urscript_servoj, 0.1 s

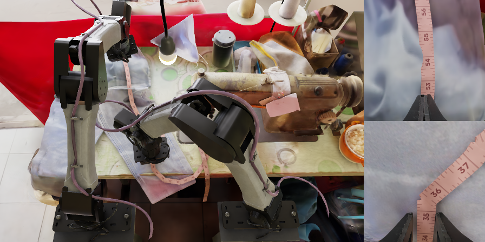R joints 57 121 66 -33 -1 48, 187 79 18, 0 4 -100, 17 -99 -4, 18. L joints -6 141 113 -39 -10 -23, 562 195 91, 40 14 -91, 33 -94 0, 0. Camera -116 -2 835, 48 -2 -88, -2 -100 1
servoj([1.0026, 2.1154, 1.1459, -0.5698, -0.0254, 0.8322]) # right
rq_move(203) # right
servoj([-0.0998, 2.4532, 1.9705, -0.6893, -0.1812, -0.4013]) # left
rq_move(255) # left

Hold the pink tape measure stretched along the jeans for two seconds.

servoj([1.0026, 2.1454, 1.1345, -0.5285, -0.0256, 0.8322]) # right
rq_move(216) # right
